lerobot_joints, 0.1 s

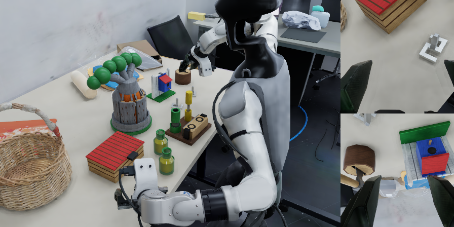R joints -90 -98 88 -11 -37 -21 39, 318 -276 127, 57 -12 -81, 38 92 12, 52. L joints 26 46 38 -2 -20 -6 -66, 181 291 55, 66 -49 -57, -69 -70 -20, 82. Camera -125 688 609, 39 -74 -55, -88 -47 1
{"right_j1.pos": -89.6, "right_j2.pos": -98.4, "right_j3.pos": 88.2, "right_j4.pos": -11.3, "right_j5.pos": -37.5, "right_j6.pos": -20.7, "right_j7.pos": 38.7, "right_grip.pos": 63, "left_j1.pos": 25.7, "left_j2.pos": 45.7, "left_j3.pos": 38.4, "left_j4.pos": -2.2, "left_j5.pos": -20.2, "left_j6.pos": -6.4, "left_j7.pos": -66.0, "left_grip.pos": 100}

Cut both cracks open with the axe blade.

{"right_j1.pos": -94.5, "right_j2.pos": -98.6, "right_j3.pos": 87.7, "right_j4.pos": -6.7, "right_j5.pos": -40.1, "right_j6.pos": -38.0, "right_j7.pos": 50.1, "right_grip.pos": 52, "left_j1.pos": 25.7, "left_j2.pos": 45.7, "left_j3.pos": 38.4, "left_j4.pos": -2.2, "left_j5.pos": -20.2, "left_j6.pos": -6.4, "left_j7.pos": -66.0, "left_grip.pos": 100}
